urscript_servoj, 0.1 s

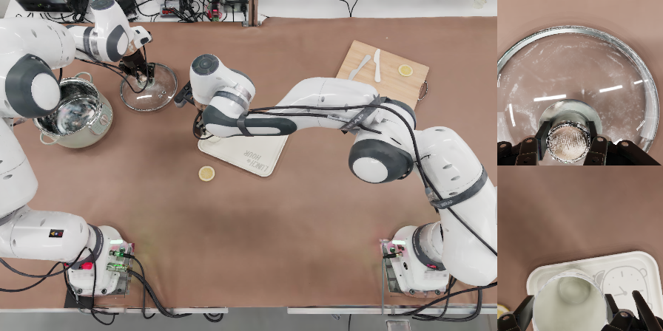R joints 47 58 19 -58 -19 120 8, 423 161 94, 4 9 -99, 85 -53 -2, 77. L joints -3 36 -5 -100 2 136 -3, 650 443 53, -1 -2 -100, -10 -99 2, 42. Camera -87 11 1048, 35 1 -94, 0 -100 -1
servoj([0.8150, 1.0106, 0.3378, -1.0118, -0.3266, 2.1017, 0.1419]) # right
rq_move(23) # right
servoj([-0.0607, 0.6349, -0.0852, -1.7463, 0.0361, 2.3782, -0.0469]) # left
rq_move(129) # left

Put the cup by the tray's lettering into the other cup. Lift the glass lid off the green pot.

servoj([0.8166, 1.0046, 0.3296, -1.0412, -0.3365, 2.1210, 0.1500]) # right
rq_move(129) # right
servoj([-0.0701, 0.6319, -0.0751, -1.7522, 0.0485, 2.3985, -0.0625]) # left
rq_move(231) # left
